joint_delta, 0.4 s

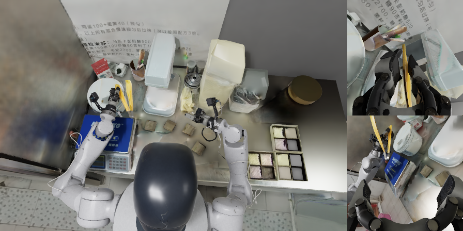R joints -62 -62 84 -112 -3 10 65, 468 -92 335, 46 85 -25, 48 -48 -74, 121. L joints 70 -44 -70 -100 -19 13 11, 596 326 289, 100 -9 -5, 0 -50 87, 9. Camera 55 -27 1302, 37 2 -93, 8 -100 1

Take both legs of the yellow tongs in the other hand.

R515414460559535476472500 L551420497434493476596491
